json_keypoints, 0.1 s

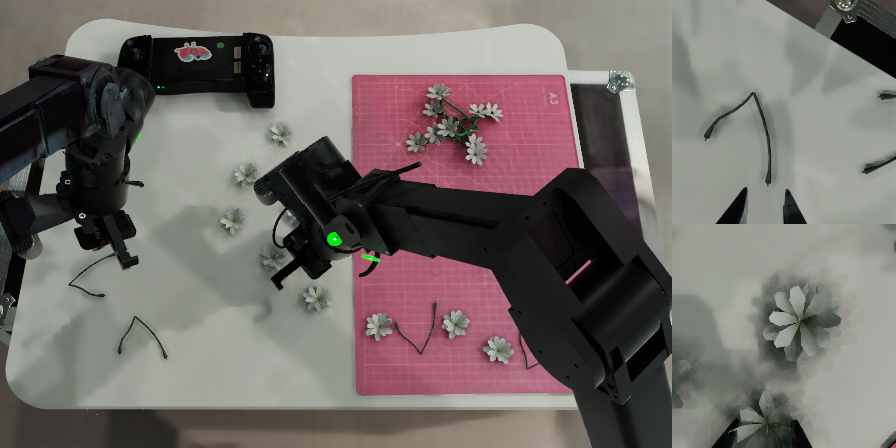R 357 4 13, 26 22 -94, 65 -76 0, 23. L 349 263 58, -16 30 -94, 88 47 -1, 17. Camera 0 -4 845, 42 -2 -91, -2 -100 1
{"right": {"points": [326.0, -23.2, 125.5, 343.2, 20.1, 12.8, 371.5, -12.7, 12.8]}, "left": {"points": [368.9, 227.9, 171.1, 365.5, 272.1, 58.0, 332.8, 254.7, 58.3]}}

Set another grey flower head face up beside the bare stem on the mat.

{"right": {"points": [326.2, -23.7, 127.8, 344.9, 17.8, 15.1, 370.2, -11.5, 15.2]}, "left": {"points": [368.8, 227.9, 171.0, 365.8, 272.4, 58.0, 332.2, 254.5, 58.3]}}
